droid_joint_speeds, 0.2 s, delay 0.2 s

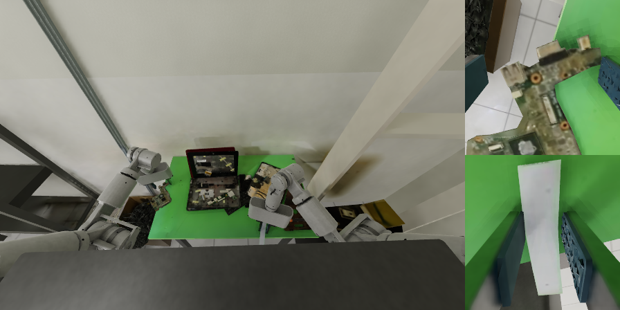R joints -71 95 60 -86 14 111 54, 280 -136 14, -16 5 -99, -34 -94 1, 23. L joints -116 -94 108 -73 1 91 -35, 527 385 17, 17 5 -98, 29 -96 0, 74. Torso joints 265. Base. Camera 60 0 772, 66 -1 -75, -3 -100 -1

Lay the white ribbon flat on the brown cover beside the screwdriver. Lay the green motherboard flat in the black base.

[0.00, 0.00, 0.00, 0.00, 0.00, 0.00, 0.00, 0.79, 0.02, 0.00, 0.00, -0.01, 0.00, 0.00, 0.00, 0.04, 0.000, 0.000, 0.000, 0.00]
